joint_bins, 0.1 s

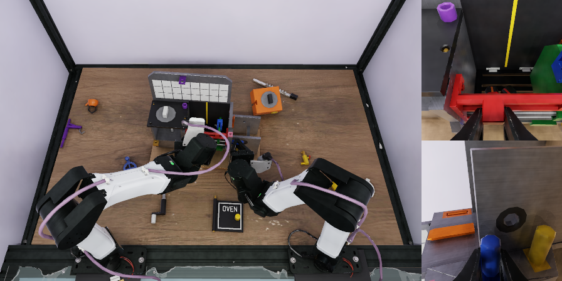R joints 53 101 31 49 46 108, 329 -64 108, 96 9 -25, -25 1 -97, 14. L joints -51 89 49 0 -37 -28, 330 65 142, 86 -9 -51, -9 -100 1, 16. Camera -178 25 979, 51 -1 -86, 0 -100 1

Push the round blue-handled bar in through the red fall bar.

129 127 128 125 127 127 29 127 128 128 130 132 128 0
